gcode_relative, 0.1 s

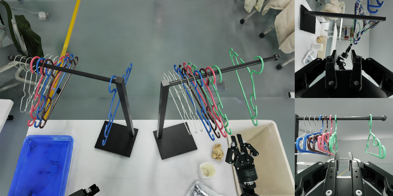R 428 -363 405, 86 27 43, 29 -96 0, 22. L 239 191 336, 58 -82 -5, 9 1 100, 39. Camera 159 -25 1223, 48 2 -88, 2 -100 -1

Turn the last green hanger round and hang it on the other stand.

T1 G91 G1 X-0.8 Y3.0 Z0.7 A-0.1 B-0.1 C0.1 S21.7
T2 G91 G1 X0.0 Y0.0 Z0.0 A0.0 B0.0 C0.0 S39.9
